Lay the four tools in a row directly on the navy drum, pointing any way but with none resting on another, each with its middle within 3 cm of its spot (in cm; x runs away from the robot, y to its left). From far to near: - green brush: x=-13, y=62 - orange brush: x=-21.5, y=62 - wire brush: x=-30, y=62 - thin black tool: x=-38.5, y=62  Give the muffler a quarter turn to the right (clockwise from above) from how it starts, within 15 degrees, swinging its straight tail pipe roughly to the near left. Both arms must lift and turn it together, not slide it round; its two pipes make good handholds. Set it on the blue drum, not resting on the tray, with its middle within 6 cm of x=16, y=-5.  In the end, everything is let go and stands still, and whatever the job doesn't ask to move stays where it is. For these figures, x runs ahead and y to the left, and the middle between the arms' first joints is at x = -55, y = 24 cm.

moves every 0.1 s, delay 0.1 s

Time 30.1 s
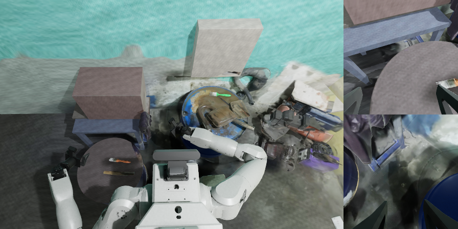C561 R519831409457574551572494569043e636779330 L364814351527557578595500468089e400799214

R563491540500505500500
R565491541500505500500
R565492542500505500500
R564492542500506500500
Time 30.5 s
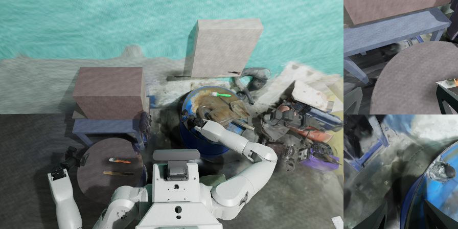C561 R541829425458575552575496566043e644771327 L364814351527557578595500468089e400799214

R564493542501506500500
R562493541500506501500
R563495541500507501500
R563495542500507500500
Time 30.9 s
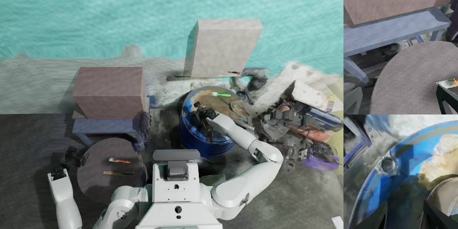C561 R564828441462575554581498559043e648766326 L364814351527557578595500468089e400799214

R562496541500506500500
R561497541499506500500e495500508
R560499542499507500500e491503511
R557503541499507500500
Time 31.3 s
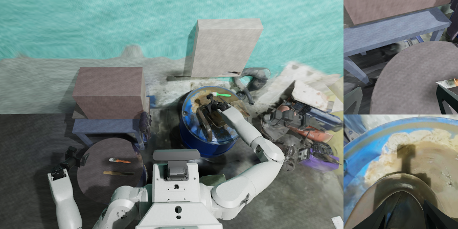C561 R590824459467574559586498551043e647764328 L364814351527557578595500468089e400799214

R553509538497506500500
R553508540497507500500
R551505540498507500500
R545501540499506500500
